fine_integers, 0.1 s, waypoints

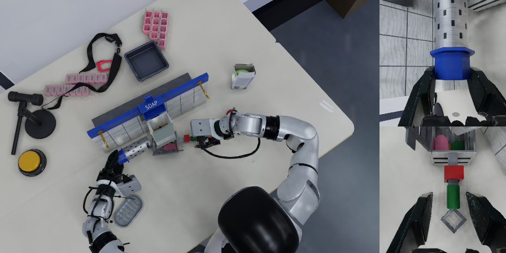R 304 -79 42, 30 56 -77, 88 -48 -1, 41. L 388 145 78, 64 -69 -34, -41 7 -91, 37. Camera 80 115 1139, 23 -17 -96, -59 -81 0
30356,-7859,4204,-22962,-13544,-8213,4146,38795,14488,7841,-11362,20719,-16179,3702

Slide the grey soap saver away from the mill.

30893,-7522,3449,-23099,-13617,-8284,4010,38843,14511,7874,-11216,20733,-16278,0
